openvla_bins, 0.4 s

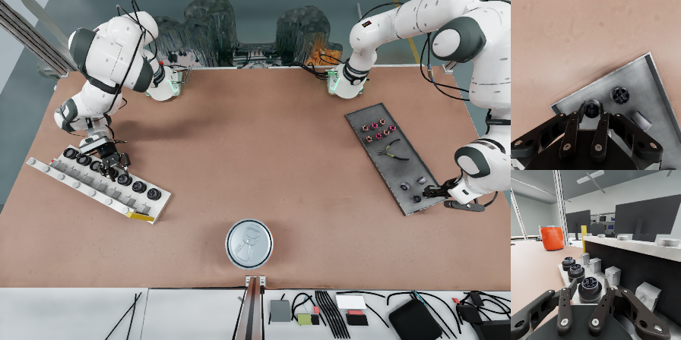R -635 34 929, 48 87 -9, -87 47 -15, 61. L 810 114 920, 1 33 94, -99 -15 7, 36. Camera 943, -2 -33 -94

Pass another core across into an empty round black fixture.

142 118 105 128 125 123 175 122 119 105 128 128 128 1
